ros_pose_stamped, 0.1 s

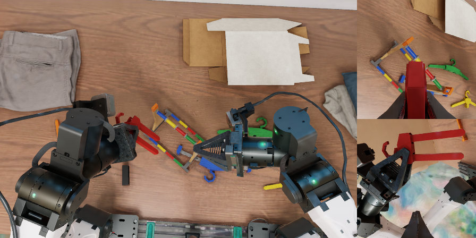R 174 7 311, 2 97 -24, -31 -22 -92, 0. L 209 152 287, 58 -36 -73, 10 -86 50, 16. Camera 48 39 921, 29 2 -96, 6 -100 0
right_pose: {position: {x: 0.1741, y: 0.0066, z: 0.3107}, orientation: {x: -0.778, y: 0.132, z: 0.088, w: 0.608}}
right_gripper: {position: 0.0000}
left_pose: {position: {x: 0.2088, y: 0.1519, z: 0.2871}, orientation: {x: 0.922, y: 0.125, z: 0.282, w: 0.234}}
left_gripper: {position: 0.0159}

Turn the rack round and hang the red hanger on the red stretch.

right_pose: {position: {x: 0.1755, y: 0.0008, z: 0.2961}, orientation: {x: -0.823, y: 0.063, z: 0.040, w: 0.564}}
right_gripper: {position: 0.0400}
left_pose: {position: {x: 0.2251, y: 0.1959, z: 0.2411}, orientation: {x: 0.927, y: 0.054, z: 0.366, w: 0.066}}
left_gripper: {position: 0.0000}
